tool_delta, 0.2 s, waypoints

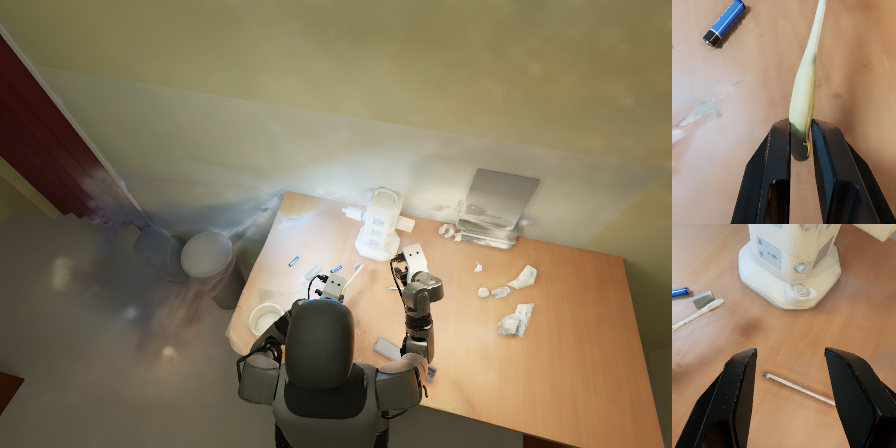R 189 922 468, -25 68 69, 94 1 33, 38. L 8 1034 428, 33 73 59, 89 -4 -45, 11. Camera 1074, 0 83 56, 100 0 0

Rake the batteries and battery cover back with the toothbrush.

R500500500500500500501 L489496515503500508489
